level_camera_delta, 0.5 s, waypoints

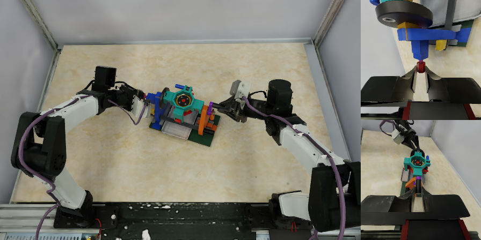R 101 776 478, -89 24 39, 33 -23 91, 16. L -181 858 584, 65 64 40, -25 69 -68, 22. Camera 953, -3 87 49, 100 4 0

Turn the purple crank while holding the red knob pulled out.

R504503515502503497484 L513498495501503496478
